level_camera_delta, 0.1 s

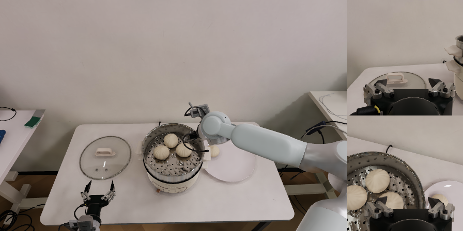R 93 755 570, -15 87 48, 96 0 29, 89. L -312 836 397, -8 24 97, 100 6 6, 90. Camera 1001, 0 73 68, 100 0 0

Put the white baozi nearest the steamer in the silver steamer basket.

R530498508500495500501
